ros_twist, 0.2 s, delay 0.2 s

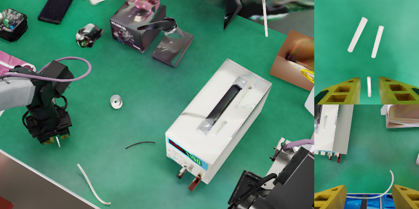R 283 -276 312, 49 0 -87, 0 -100 0, 52. L 277 231 13, -5 -4 -100, 78 -62 -1, 20. Camera 45 -201 947, 42 23 -88, 49 -87 0

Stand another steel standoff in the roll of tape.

right_twist: {linear: {x: 0.000, y: 0.000, z: 0.000}, angular: {x: 0.00, y: 0.00, z: 0.00}}
right_gripper: {position: 0.052}
left_twist: {linear: {x: 0.006, y: 0.001, z: 0.000}, angular: {x: 0.01, y: 0.02, z: -0.01}}
left_gripper: {position: 0.000}
